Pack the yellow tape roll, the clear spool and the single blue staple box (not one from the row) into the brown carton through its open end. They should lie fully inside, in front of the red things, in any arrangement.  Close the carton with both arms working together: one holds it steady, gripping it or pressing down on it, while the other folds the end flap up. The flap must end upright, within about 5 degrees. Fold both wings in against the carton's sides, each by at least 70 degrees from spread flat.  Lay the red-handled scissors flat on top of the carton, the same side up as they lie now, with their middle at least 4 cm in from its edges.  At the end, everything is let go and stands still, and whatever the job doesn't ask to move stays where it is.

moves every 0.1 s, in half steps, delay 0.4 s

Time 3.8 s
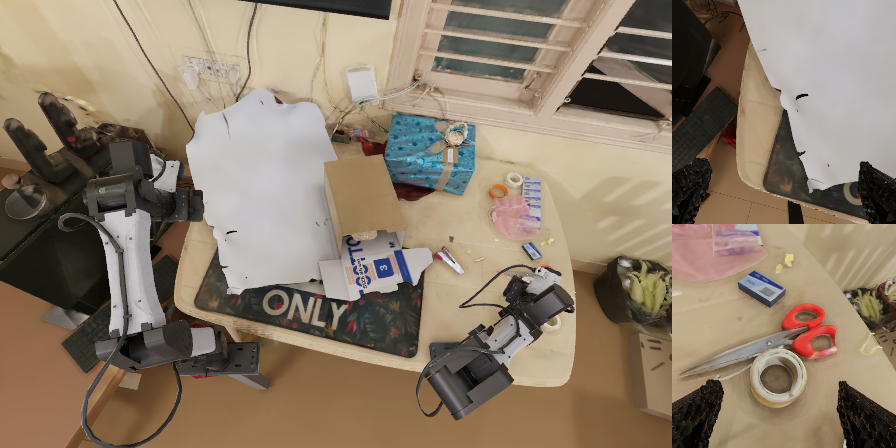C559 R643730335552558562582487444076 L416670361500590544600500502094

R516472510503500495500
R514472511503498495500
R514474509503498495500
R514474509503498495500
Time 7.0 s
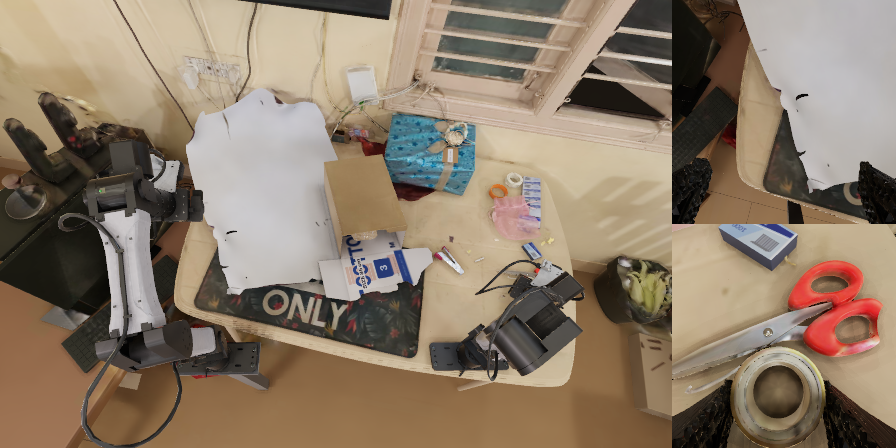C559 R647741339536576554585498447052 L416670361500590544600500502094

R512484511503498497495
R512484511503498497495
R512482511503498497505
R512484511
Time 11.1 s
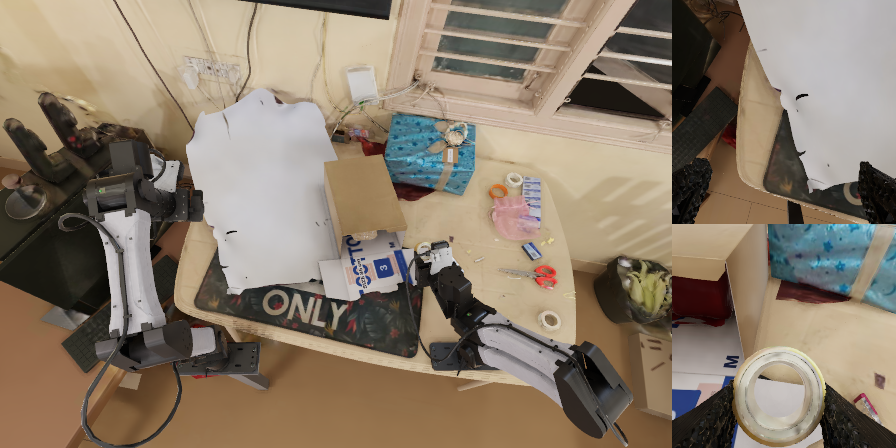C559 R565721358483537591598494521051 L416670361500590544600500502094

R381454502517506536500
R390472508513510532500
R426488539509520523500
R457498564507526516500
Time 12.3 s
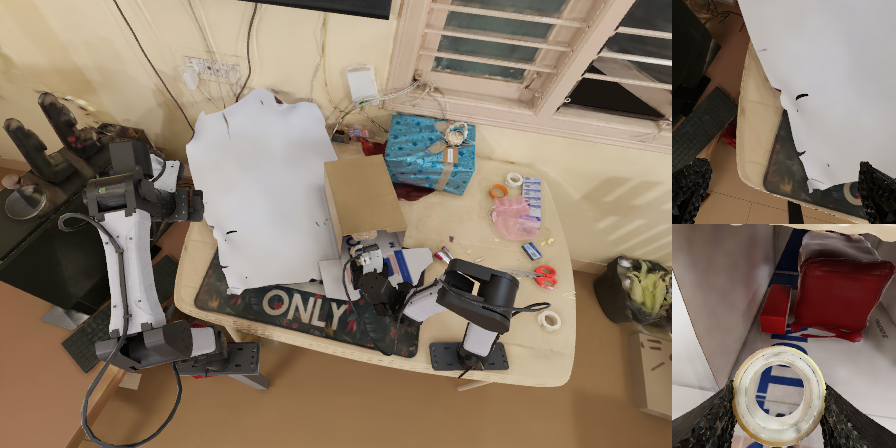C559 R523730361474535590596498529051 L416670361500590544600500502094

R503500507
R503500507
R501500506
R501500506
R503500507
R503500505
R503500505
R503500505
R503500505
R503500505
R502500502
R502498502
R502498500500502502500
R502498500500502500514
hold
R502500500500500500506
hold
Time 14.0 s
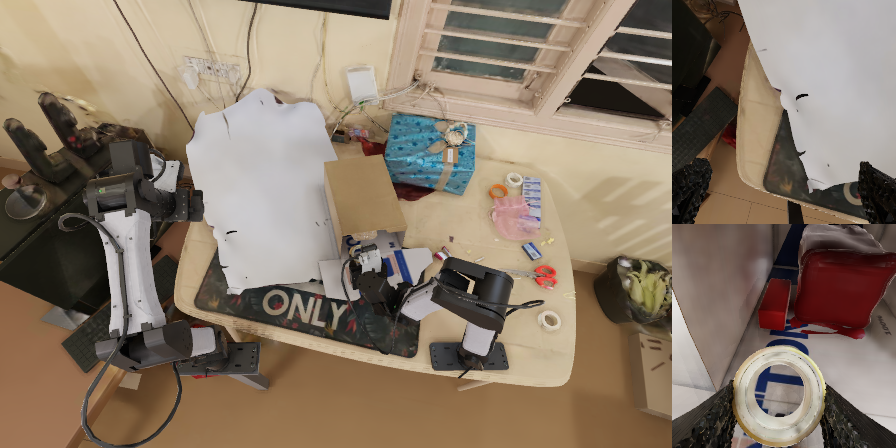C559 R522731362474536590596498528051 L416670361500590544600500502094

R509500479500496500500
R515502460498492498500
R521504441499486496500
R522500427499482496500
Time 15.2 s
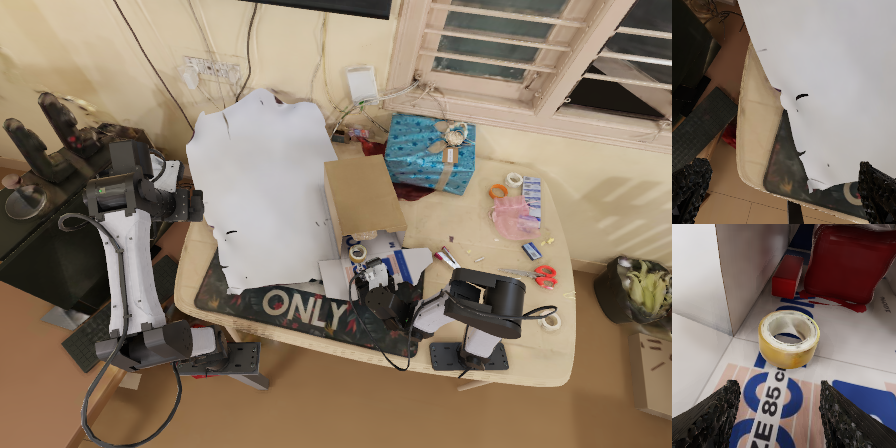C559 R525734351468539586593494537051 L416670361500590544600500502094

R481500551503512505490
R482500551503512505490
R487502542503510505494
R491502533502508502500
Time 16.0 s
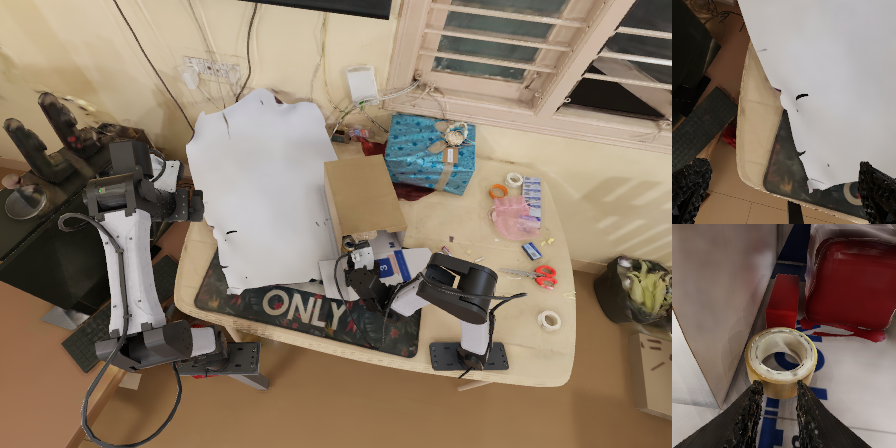C559 R518735366476536590596497527025 L416670361500590544600500502094

R503506503
R503506503
R503506503
R504506501
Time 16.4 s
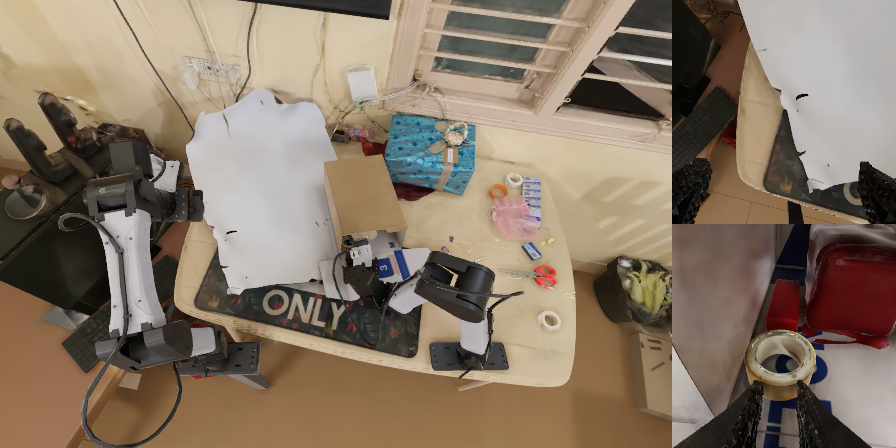C559 R518734367477536590597498526025 L416670361500590544600500502094

R504504501
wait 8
R510496482500498500500
R517492461498494500500
R537488434495490497500
R553478418493490496500
R581462430496500501500
R608462448498512502500
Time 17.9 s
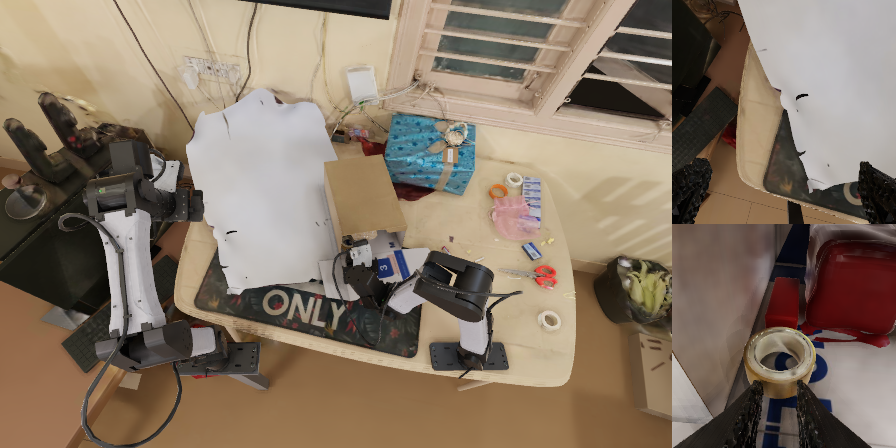C559 R518735367477536590597497526025 L416670361500590544600500502094

R643472474495528503507
R662482491495538503507
R673488503496548507510
R677494506496552509507
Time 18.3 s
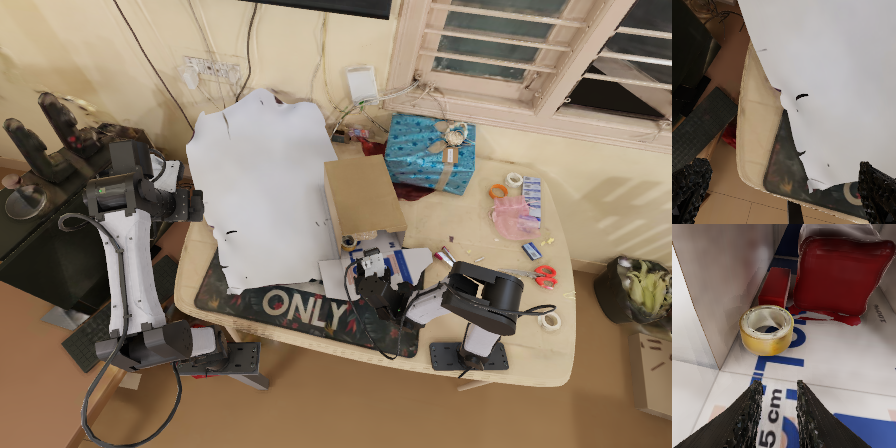C559 R526731357474539589596498529025 L416670361500590544600500502094

R676498502497556512509
R672498499501558515506
R671504495501562515509
R670510490501566513506
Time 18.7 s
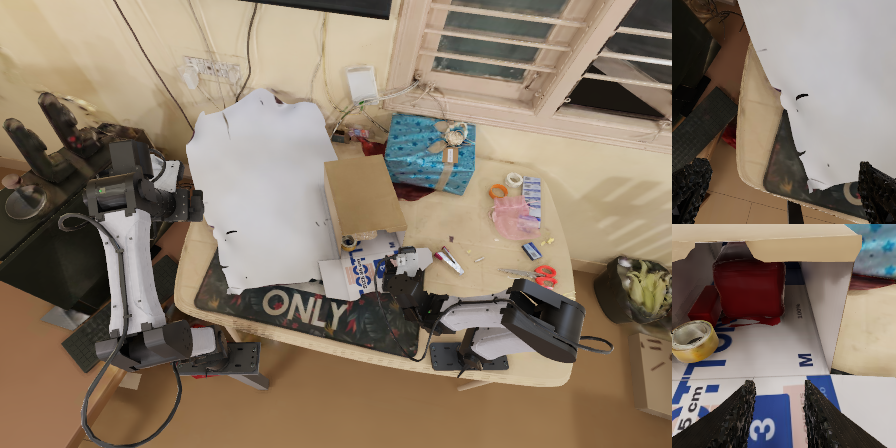C559 R549724357489538592599505510036 L416670361500590544600500502094

R663504493501568513508
R659500496502570511505
R657512473498572508508
R655518454500572508506
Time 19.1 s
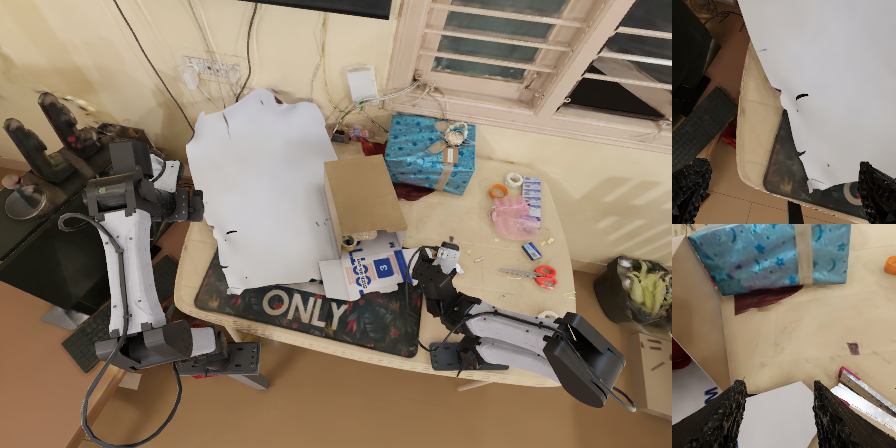C559 R576720360516535592596517477047 L416670361500590544600500502094

R648518434502572509509
R644516421506572510506
R634518405507572508508
R627524391505574507505
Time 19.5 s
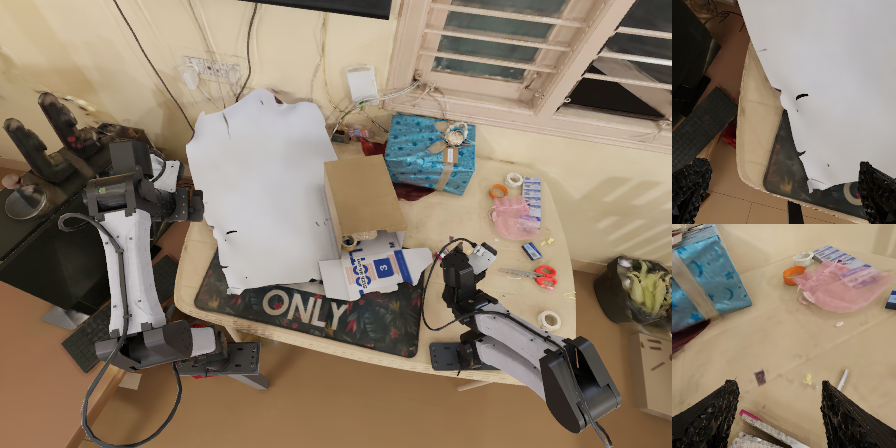C559 R603721358550536579577523441057 L416670361500590544600500502094

R612526375505574505509
R601524367505574505506
R582522360507570504508
R568522361507568504505
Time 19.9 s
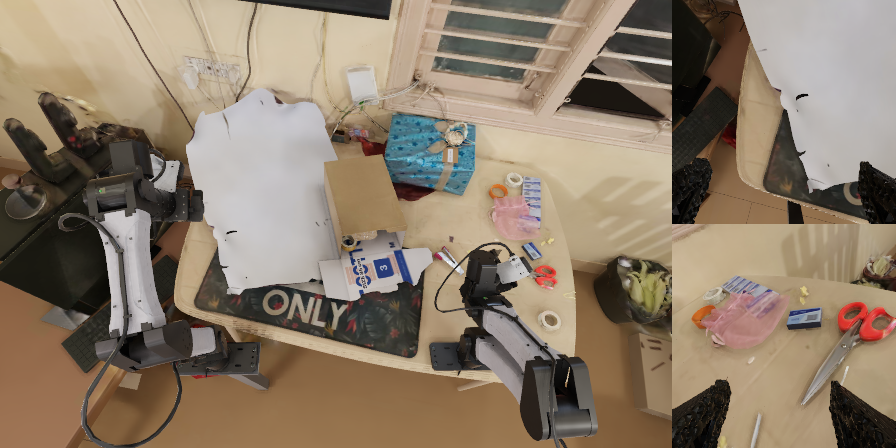C559 R628721347576537554545530416067 L416670361500590544600500502094

R550524384497558505506
R541524409488548508500
R525534442477532513500
R517532469472520516500
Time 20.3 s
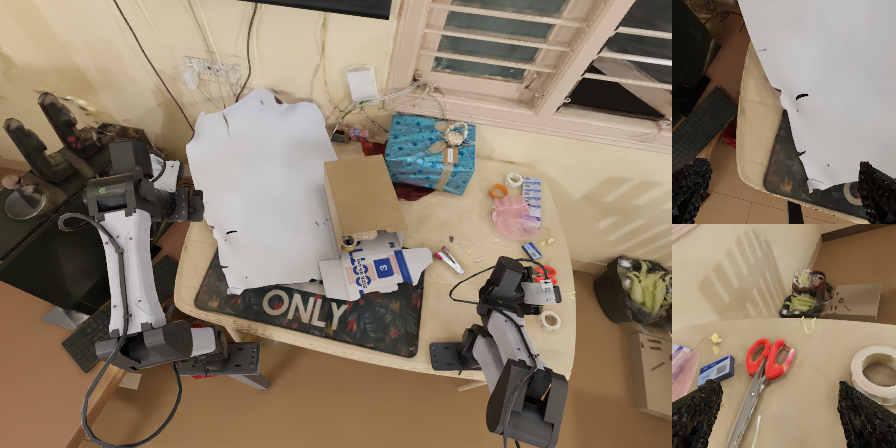C559 R646722328591537521506536407078 L416670361500590544600500502094

R513518497483508513500
R510512508494502509500
R507504508
R504498509
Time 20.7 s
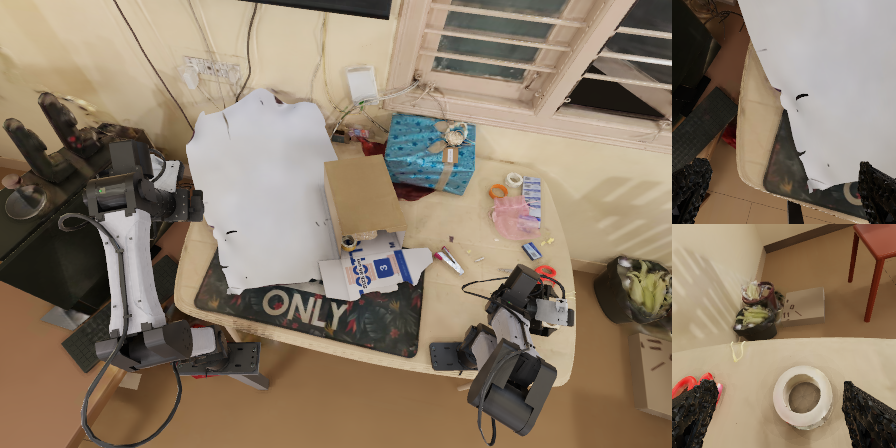C559 R652727314590543495481529406082 L416670361500590544600500502094

R502496511504496499500
R502494511506496499500
R502494511506496499500
R504494511506496499500
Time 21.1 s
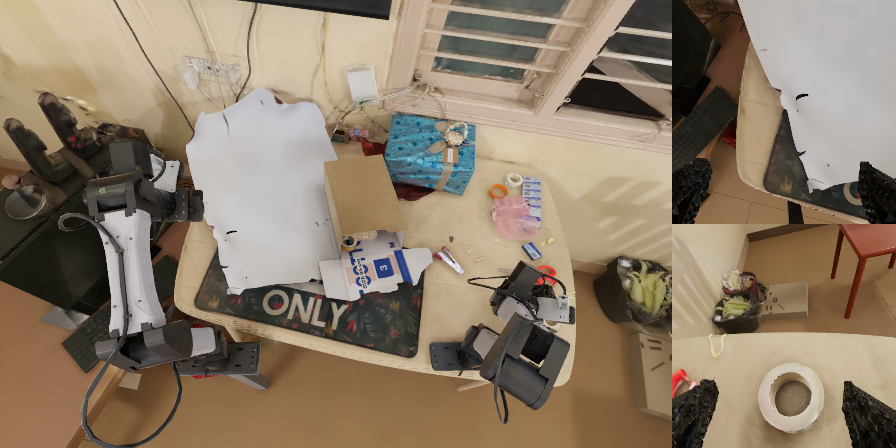C559 R653730313587548488476520405082 L416670361500590544600500502094

R502492511506496499500
R502492511505496497500
R502492511505496497500
R502492511505496497500
R502492511505496497500
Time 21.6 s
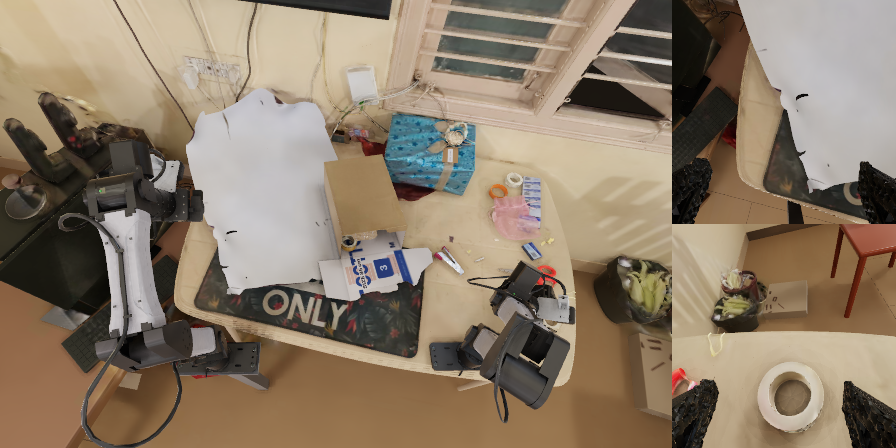C559 R653730313587548488476520405082 L416670361500590544600500502094

R502492511505496497500
R502492511505496497500
R506498510502500500500
R509506506497502505500
R514524501485504511500
R517538498478508518500
R520548494475510521500
R520544494477510520500
R515532495485508513500
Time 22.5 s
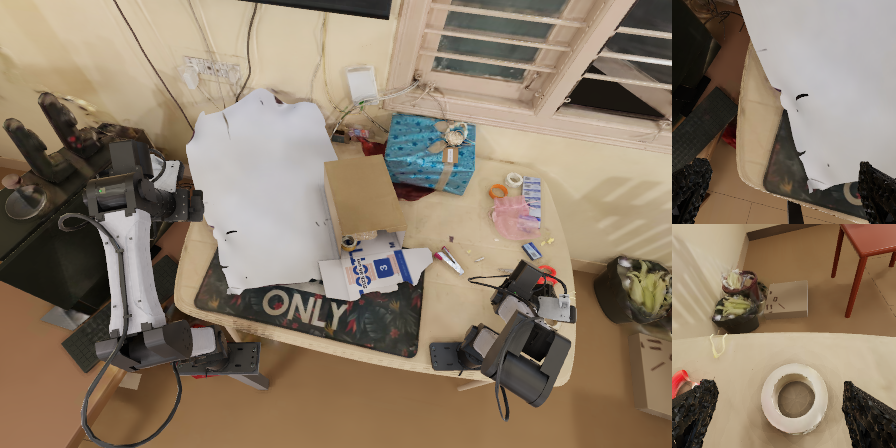C559 R654730314587549488476519405082 L416670361500590544600500502094

R510528494487504512500
R504518493492502507500
R503510495
R500504498498500502495
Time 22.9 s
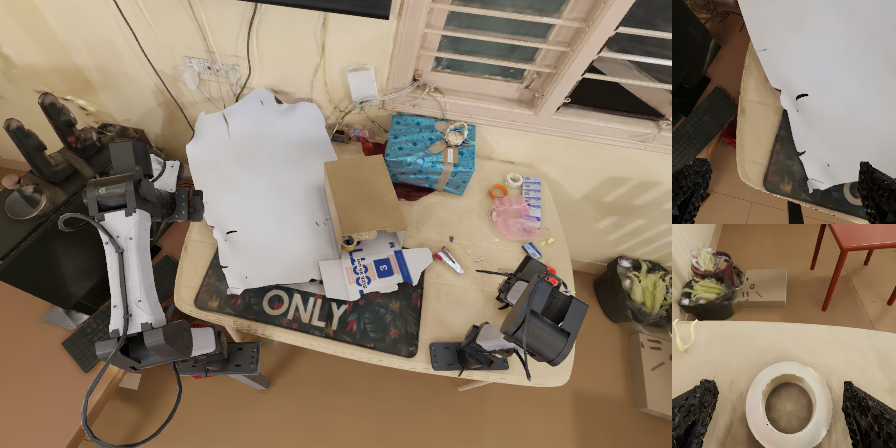C559 R657738313580555476470503405082 L416670361500590544600500502094

R500504498497500503495
R500506498497500503490
R498506498497500503490
R499506496497500503490
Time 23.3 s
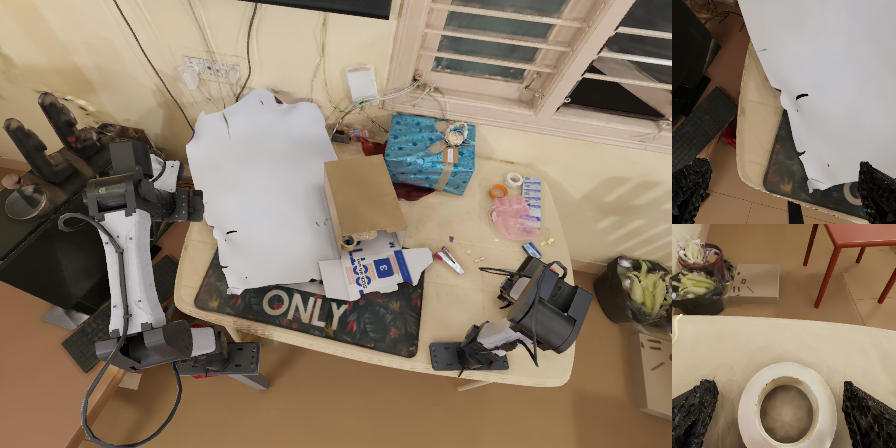C559 R658740312578556473468499405081 L416670361500590544600500502094

R499506496497500503490
R499506496497500503490
R499506496495500503490
R499506496495500503490
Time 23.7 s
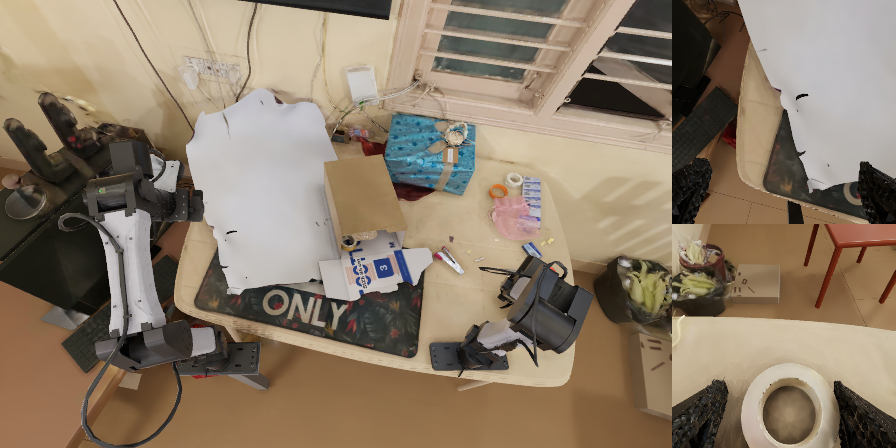C559 R658740313578556474468500405068 L416670361500590544600500502094

R499506496495500503490
R499504496498500502490
R499504496498500502490
R498504498498500502495
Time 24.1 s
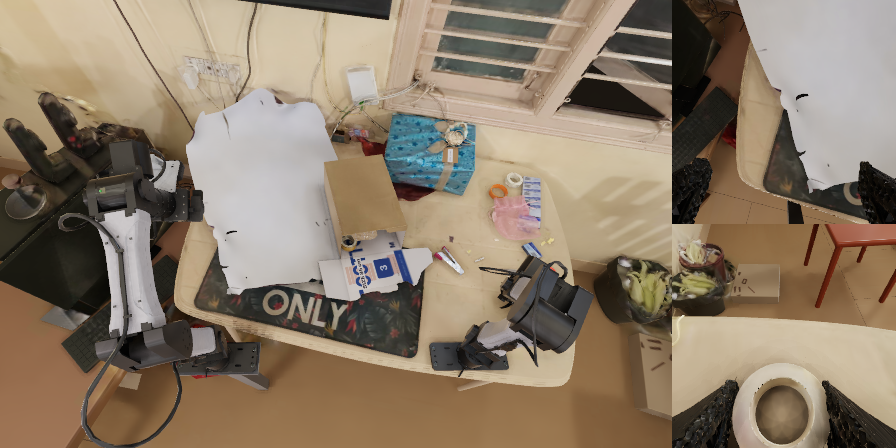C559 R658740313578557473468500405053 L416670361500590544600500502094

R498504498498500502495
R498504498498500502495
R498504498498500502505
R498504498
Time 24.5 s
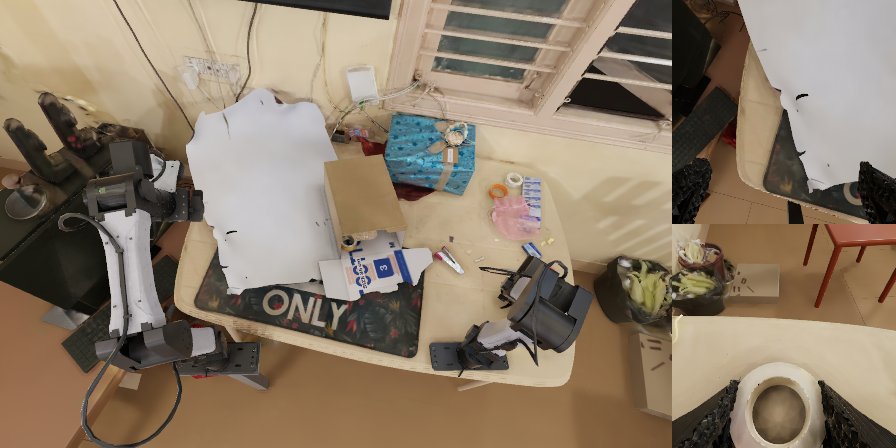C559 R658740313578557473468499405050 L416670361500590544600500502094

R497504497
R497504497
R497504497
R497504497
R497504497
R497504497
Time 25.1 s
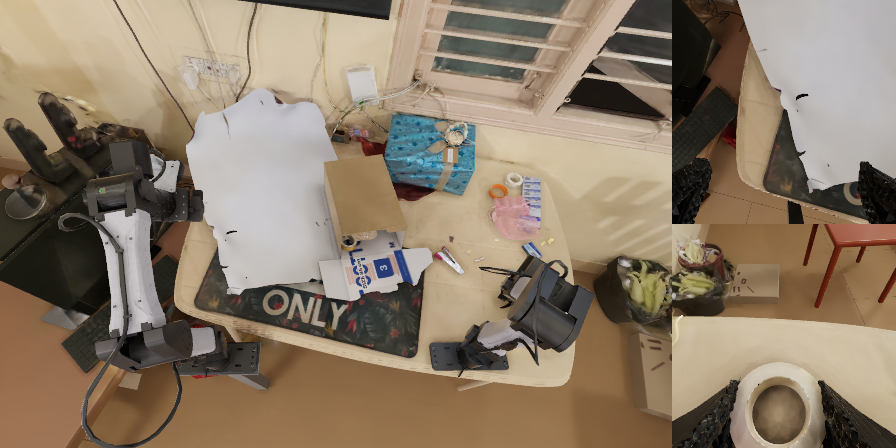C559 R659740313578556473468499405050 L416670361500590544600500502094

R497504497
R497504497
R497504497
R497504495
R490494490502500498500
R485486482507500495500
R486460489518496485500
R487438495528494477500
R482428533532476476500
R476432564529460478500
R449460601515438487500
R432480624506424493500
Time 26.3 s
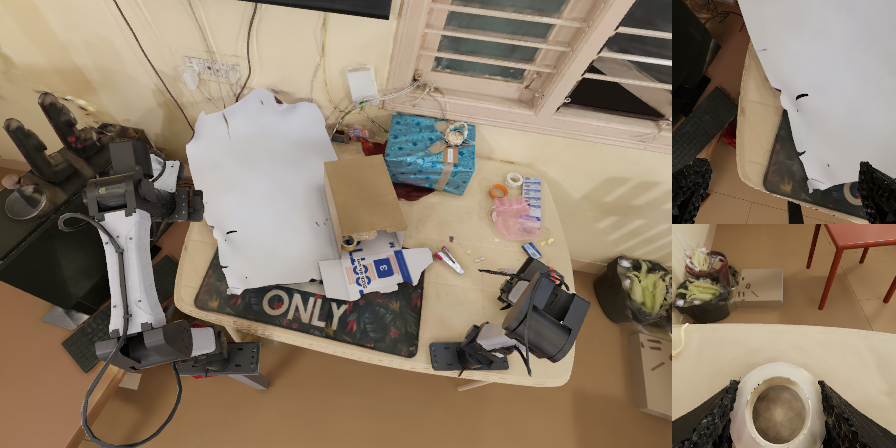C559 R658736312581554477468507405050 L416670361500590544600500502094

R411490634499416494500
R399490631501412494500
R383486622502412492500
R373484613504412491500
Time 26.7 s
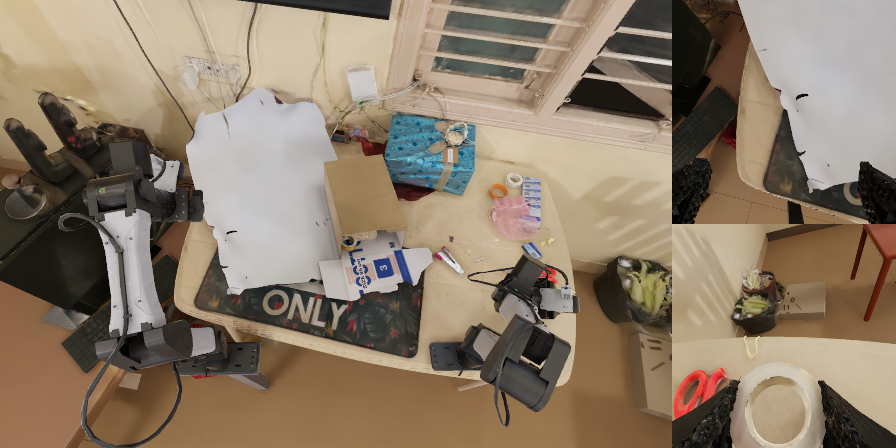C559 R653726323589546502490524403050 L416670361500590544600500502094

R359482600506412491500
R352484586506412491500
R344480568508412490500
R338480556508412490500
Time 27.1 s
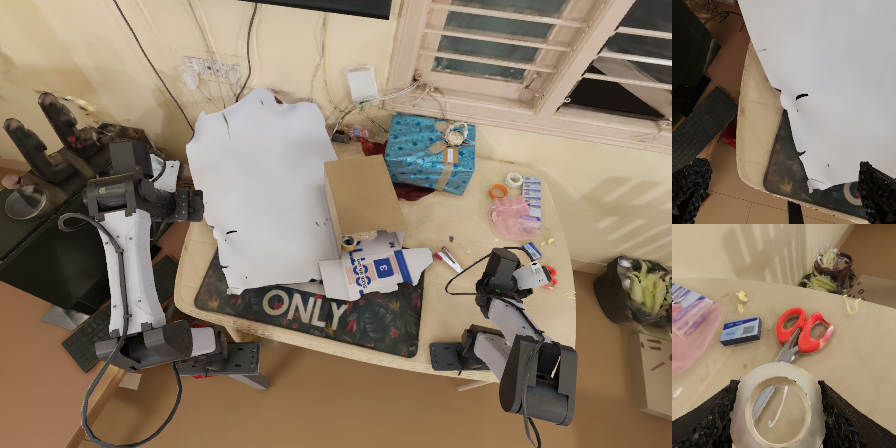C559 R637725344579546541535521409050 L416670361500590544600500502094

R332476537512412490500
R331472522518412492500
R327470505522412493500
R325472494522412495500
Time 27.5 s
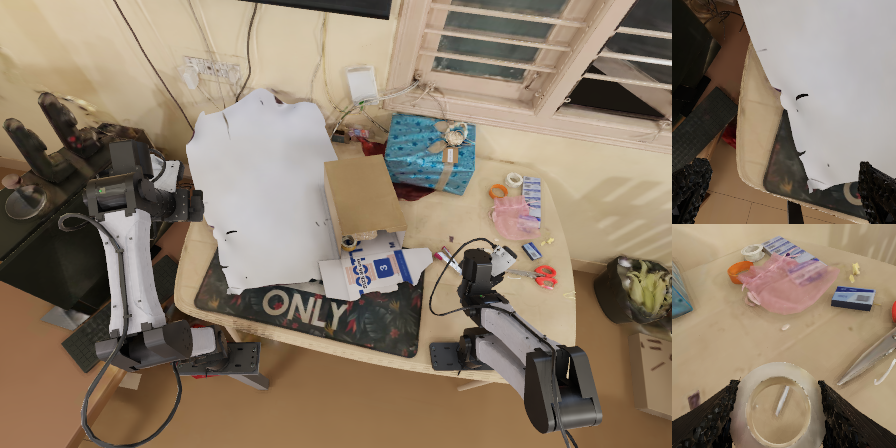C559 R613725357553544572574517435050 L416670361500590544600500502094

R320452497527418498500
R321434502532424503500
R338442501530434503500
R352442502531442507500
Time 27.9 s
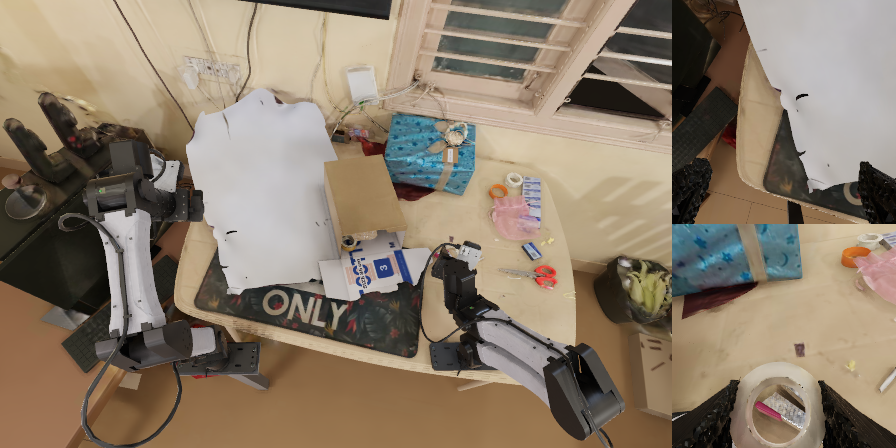C559 R586724360516540590596514477050 L416670361500590544600500502094

R370450512527454508500
R381460519523462507500
R411474542515480505500
R438484560509494504500
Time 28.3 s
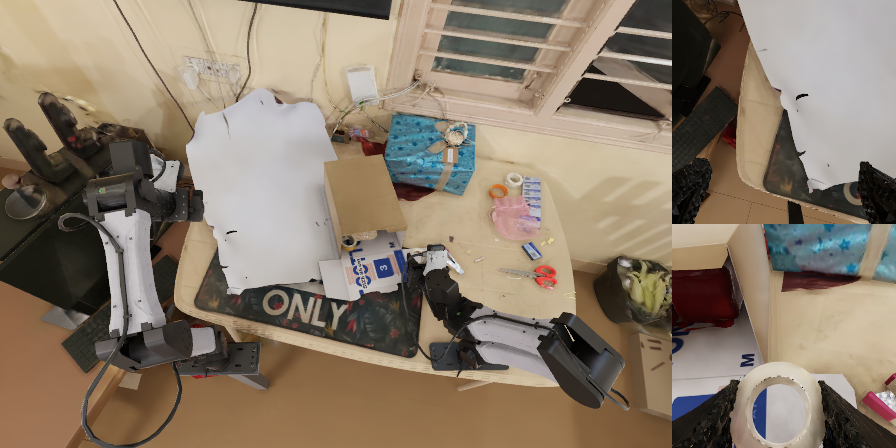C559 R561725358483538591599507515050 L416670361500590544600500502094

R458490558507502504500
R471498549505502503500
R489504530503504503500
R499506522502508502500
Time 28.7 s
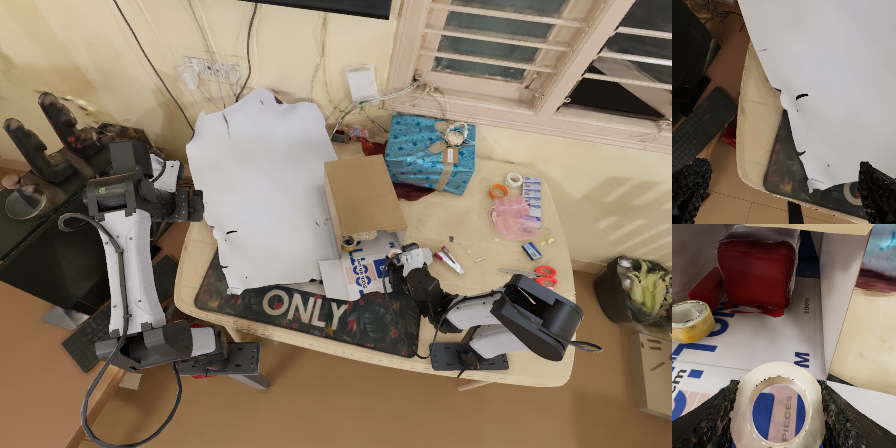C559 R546730361473541587595499530050 L416670361500590544600500502094

R498490518505506505500
R499488512505506505500
R502488509503504505500
R502488509503504505500
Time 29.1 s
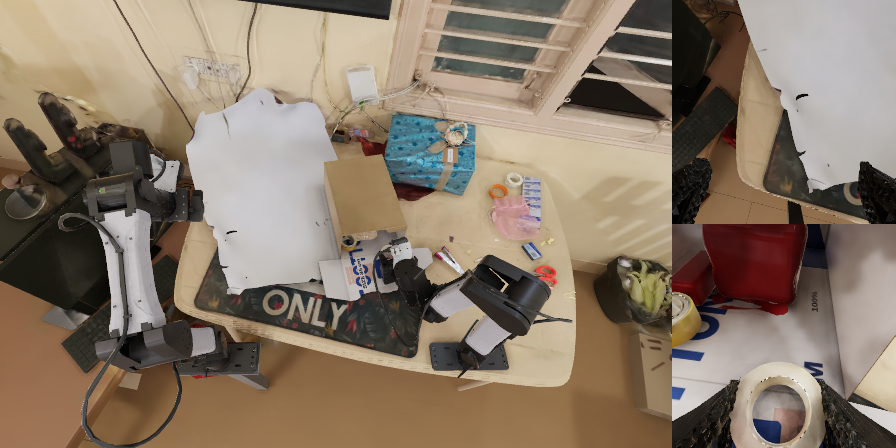C559 R545735366476544587596497528050 L416670361500590544600500502094

R502488509503504505500
R502488509503504505500
R502488509503504505500
R502488509503504505500
R501490506503504505500
R499490506503502505500
R497490503
R497490503
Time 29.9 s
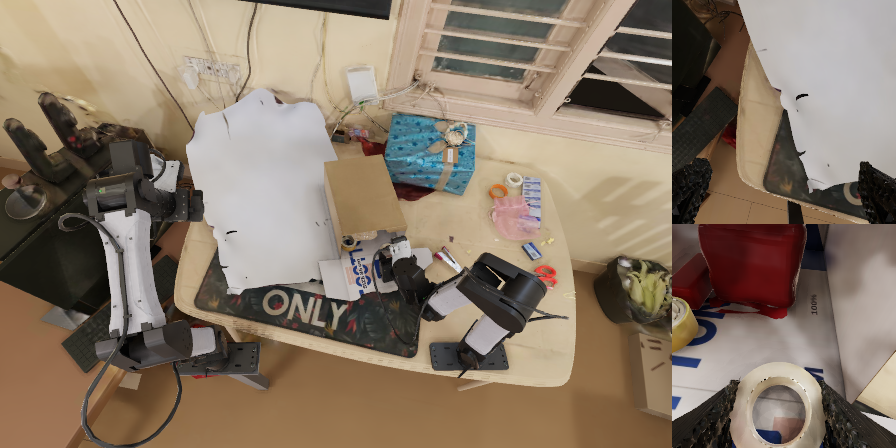C559 R545735367477544587596497527050 L416670361500590544600500502094

R497490503
R497490503
R497490503
R497490503
R497490503
R497492503
R500492502
R500494502
R500494502
R500494502
R500494502
R500494502
R500494502
R500494502
R500494502
R500494502
R500494502
R500494502
R500494502
R500496502
R500496502502500500514
hold
R500500500500500500506
hold
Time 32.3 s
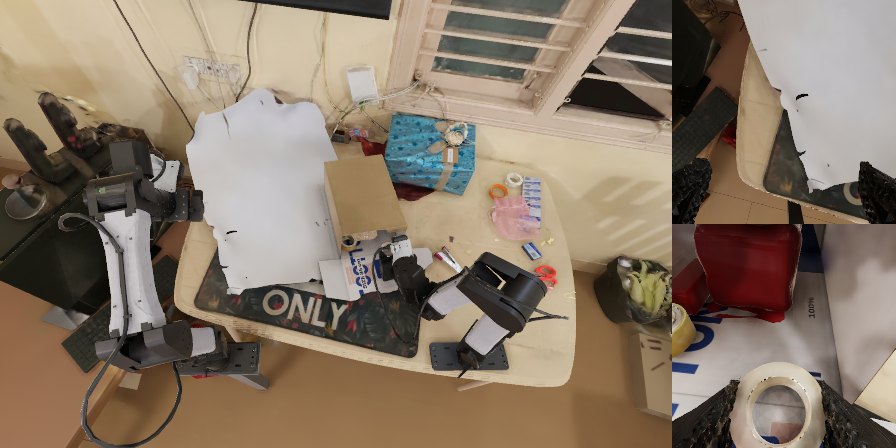C559 R545734368478543587597498526050 L416670361500590544600500502094

R505502479500496498500
R508504457498492498500
R513504433498486498500
R516506418498482498500
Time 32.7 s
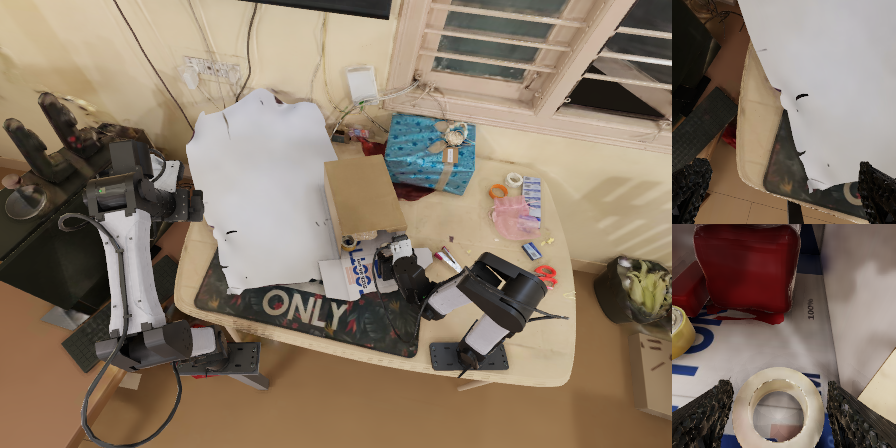C559 R545734368478543588597498526062 L416670361500590544600500502094

R512510425498482498495
R506512438498484498495
R500510471498492498490
R498506498498498498490
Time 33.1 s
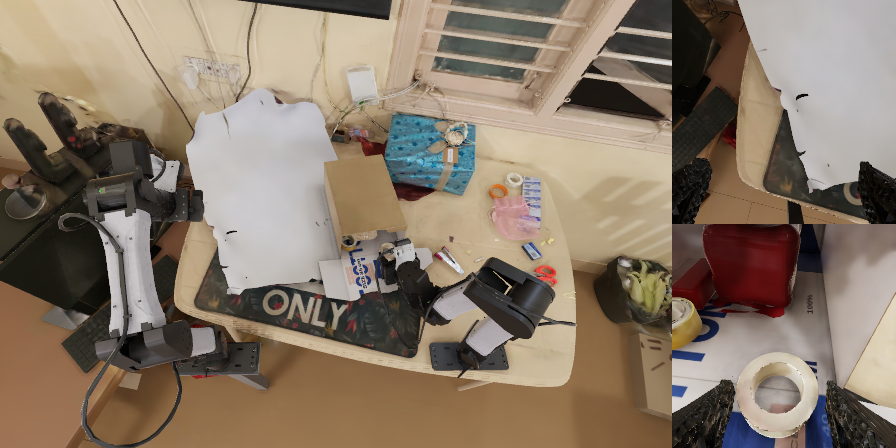C559 R546733363475542587596498528061 L416670361500590544600500502094

R503508523498506498490
R502508539497512497490
R500508553498514498490
R500506555498514498490
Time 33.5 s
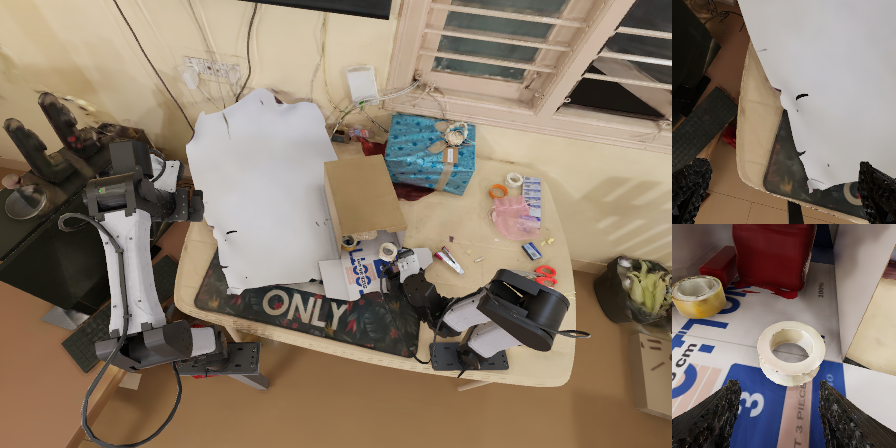C559 R547733356470542585594498534051 L416670361500590544600500502094

R505514552497514497490
R505512550497512497491
R503512542497510497495
R503514531497508497500
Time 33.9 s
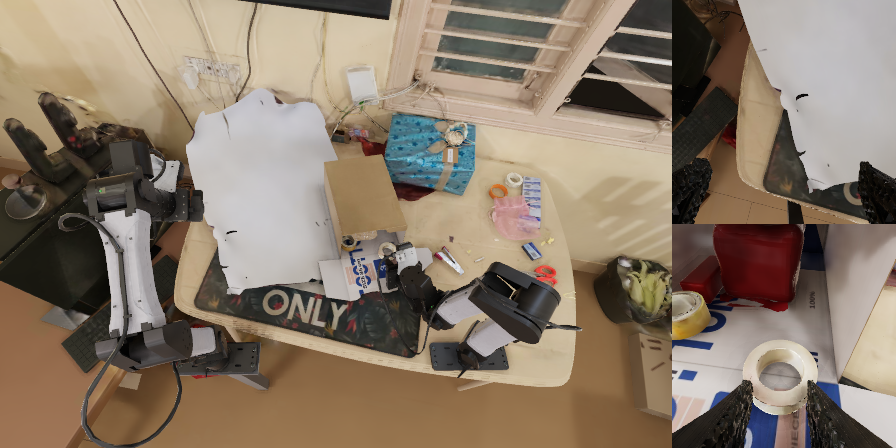C559 R547733363475542587596498528036 L416670361500590544600500502094

R501518515495504495500
R503520503495502495500
R503520497495500495500
R503520495495500495500
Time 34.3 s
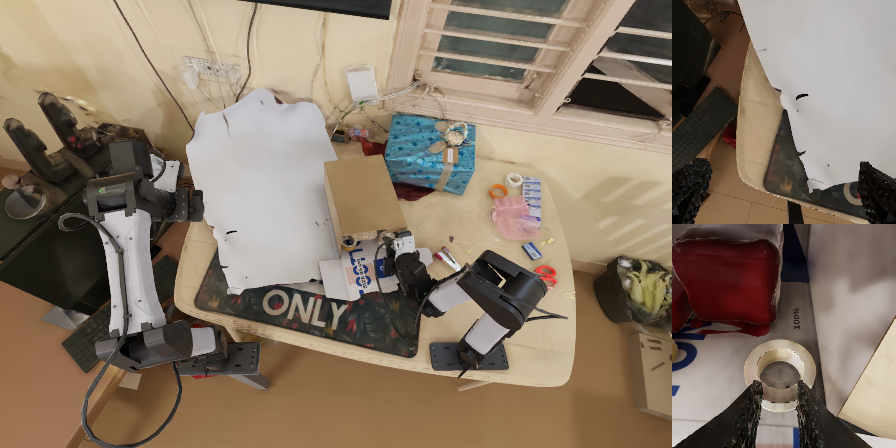C559 R547732372481541590598499521025 L416670361500590544600500502094

R503520495495500495500
R503520495493498494500
R503520495493498494500
R503520495493498494500
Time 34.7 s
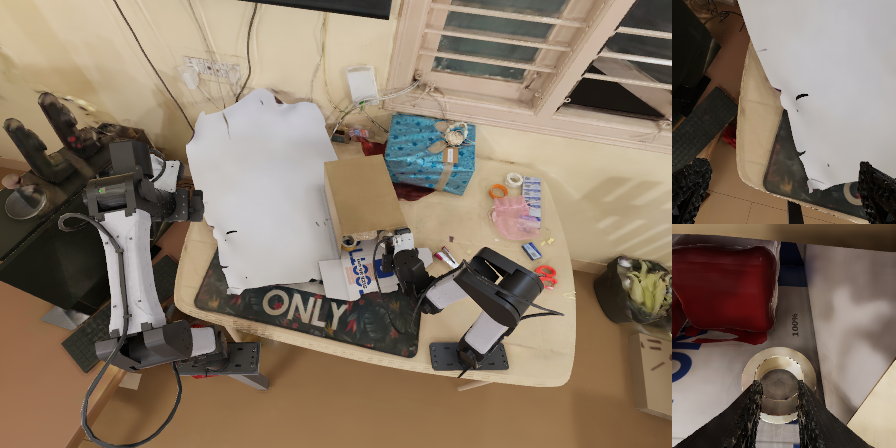C559 R547732373483540590598499519025 L416670361500590544600500502094

R503520495493498494500
R503520495493498494500
R501520494493498494500
R501520494493498494500
R501520494493498494500
R510516484493498494500
R518512475493498494500
R521510451489494494500
R525508426485490493500
R530504410485488495500
R536508403484488497500
R561518417484498497505
R582526434482508498505
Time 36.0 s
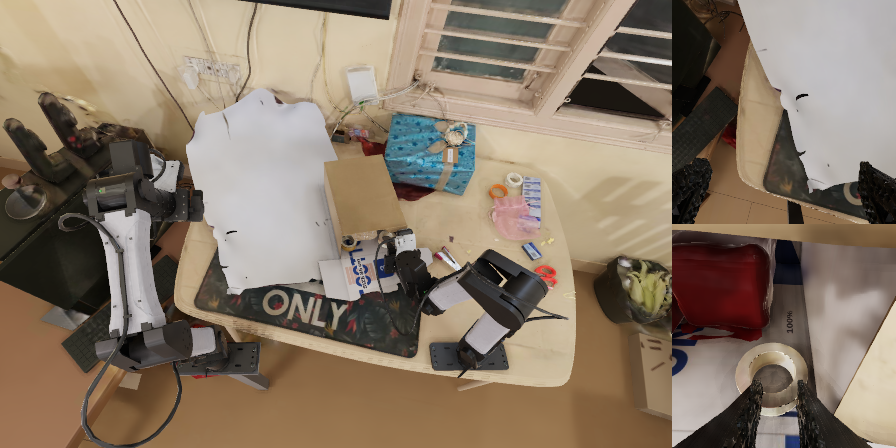C559 R549731371483541590598499519025 L416670361500590544600500502094

R599526458482520500512
R610524473483528504509
R624508503484542507514
R632494525483552511510
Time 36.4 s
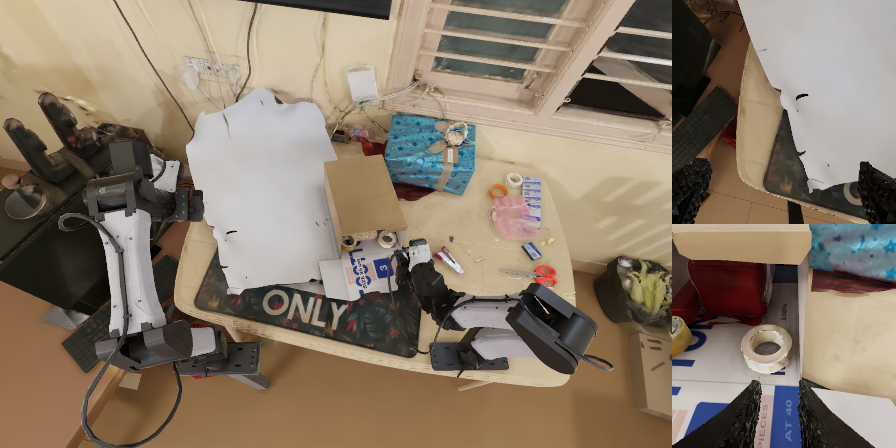C559 R555726361480540589598503521028 L416670361500590544600500502094

R641512539472560506511
R637516549468562505506
R639528539466560507509
R644536526467560511506
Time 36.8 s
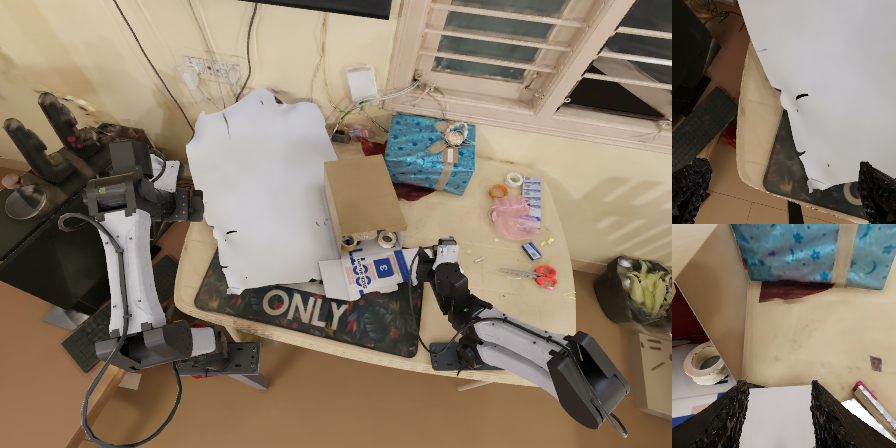C559 R578721362502539592599510494047 L416670361500590544600500502094

R650526509476558515508
R649518500482558517505
R647520485484556517507
R642522476486554517505
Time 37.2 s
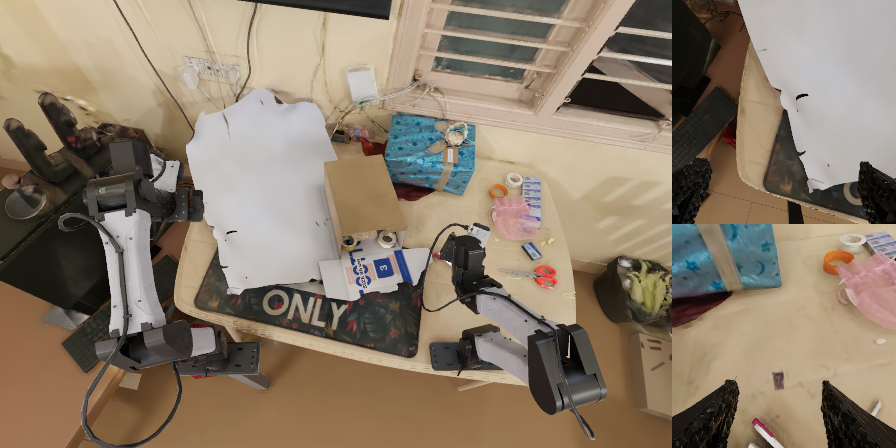C559 R601722370533550580590508458057 L416670361500590544600500502094

R628522467488548516506
R613524461488542516500
R578536470486530515500
R555546481484520515500
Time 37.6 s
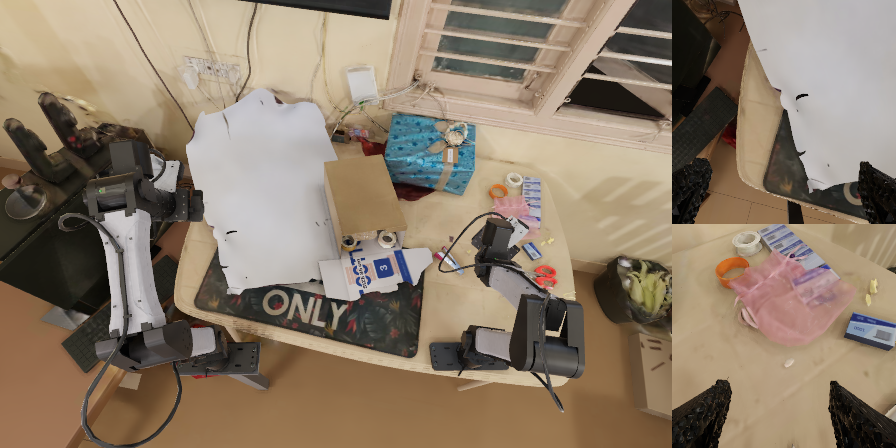C559 R630723370556558559568508427066 L416670361500590544600500502094

R529542496487510512500
R519532506492506507500
R508516508
R503508507
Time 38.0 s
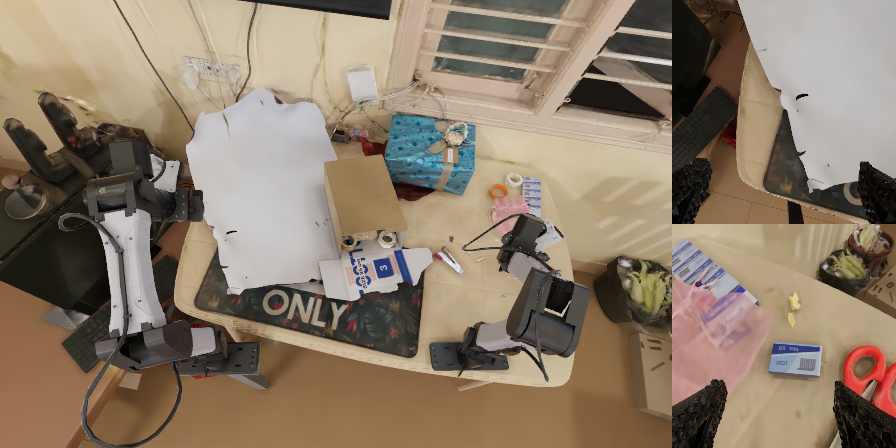C559 R651726364567563540546508411071 L416670361500590544600500502094

R501500506
R501498504
R501498506
R499500504
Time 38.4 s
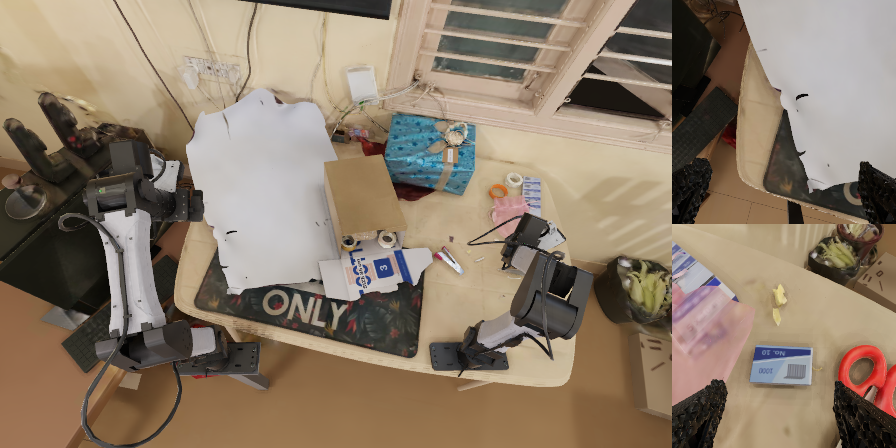C559 R654731364566567534542505409071 L416670361500590544600500502094

R499500506
R499500504
R499500504
R499500504
R499500504
R499500504
R499500504
R505514507498500502500
R510528508493502505500
R519546508488504508500
R525554510486504507500
R523548507489504506500
R517540506490502506500
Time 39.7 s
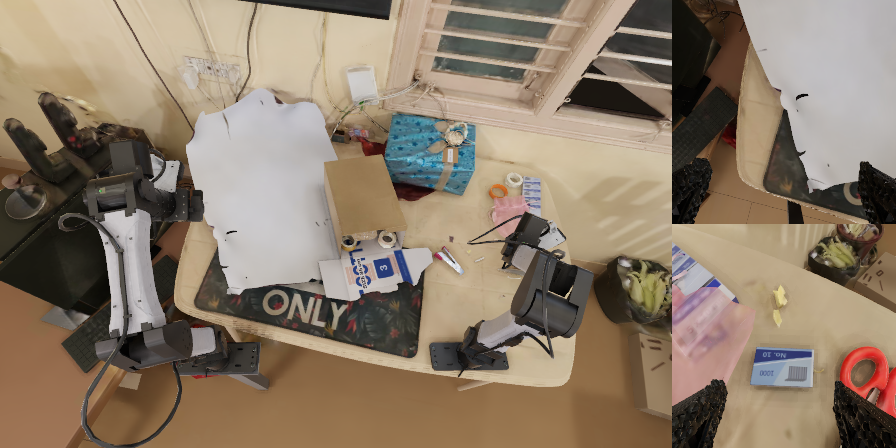C559 R655733365566568533541504409071 L416670361500590544600500502094

R509520504
R505506505
R498506500498498502495
R496506499498498502495
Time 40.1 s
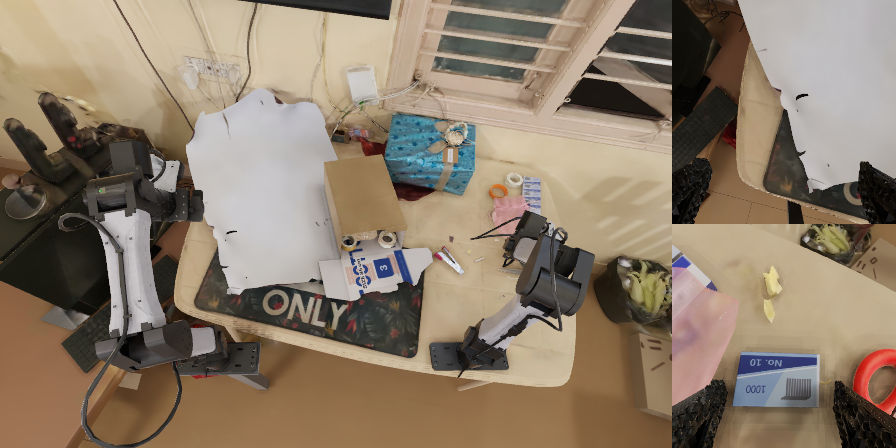C559 R658740366564572526539499408071 L416670361500590544600500502094

R496506499498498502490
R496506499498498502490
R496506499498498502490
R496506499498498502490
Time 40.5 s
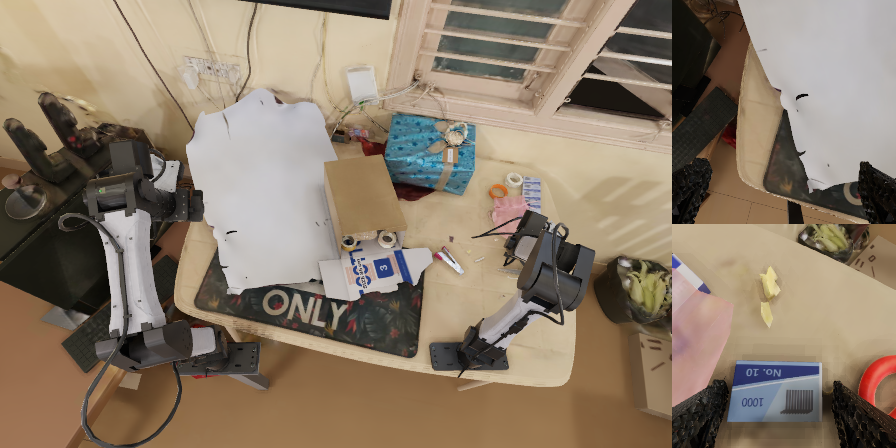C559 R660741366564573525538499407068 L416670361500590544600500502094

R496506499498498502490
R496506499498498502490
R496506499498498502495
R496506499498498502495
